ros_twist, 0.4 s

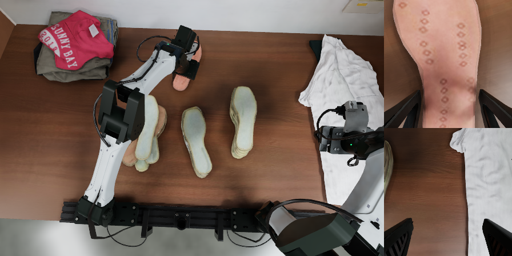R 243 -411 189, 46 2 -89, 2 -100 -1, 80. L 543 23 25, 38 -12 -92, -31 -95 0, 67. Camera 43 -25 810, 31 1 -95, 4 -100 0

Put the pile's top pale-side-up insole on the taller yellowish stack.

right_twist: {linear: {x: 0.000, y: 0.000, z: 0.000}, angular: {x: 0.00, y: 0.00, z: 0.00}}
right_gripper: {position: 0.080}
left_twist: {linear: {x: 0.022, y: -0.009, z: 0.096}, angular: {x: -0.05, y: -0.12, z: 0.00}}
left_gripper: {position: 0.080}
